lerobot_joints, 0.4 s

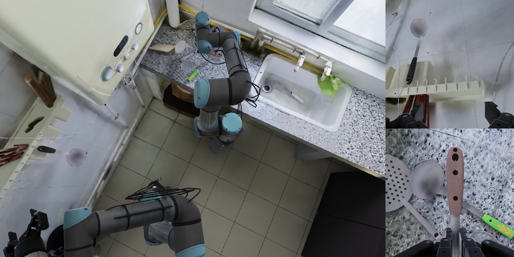R joints 50 -83 111 -118 -90 -75, 466 -524 325, 0 0 -100, -58 82 0, 13. L joints 144 -116 78 -95 -128 33, 223 561 893, 82 7 -57, -9 100 0, 88. Camera -74 72 1764, 15 -14 -98, -70 -72 0
{"right_j1.pos": 50.0, "right_j2.pos": -83.1, "right_j3.pos": 111.1, "right_j4.pos": -118.1, "right_j5.pos": -90.0, "right_j6.pos": -75.2, "right_grip.pos": 15, "left_j1.pos": 143.8, "left_j2.pos": -116.0, "left_j3.pos": 77.6, "left_j4.pos": -94.7, "left_j5.pos": -127.8, "left_j6.pos": 33.4, "left_grip.pos": 100}

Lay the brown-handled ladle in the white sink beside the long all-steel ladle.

{"right_j1.pos": 47.5, "right_j2.pos": -84.9, "right_j3.pos": 113.3, "right_j4.pos": -118.3, "right_j5.pos": -90.0, "right_j6.pos": -77.2, "right_grip.pos": 0, "left_j1.pos": 143.8, "left_j2.pos": -116.0, "left_j3.pos": 77.6, "left_j4.pos": -94.7, "left_j5.pos": -127.8, "left_j6.pos": 33.4, "left_grip.pos": 100}
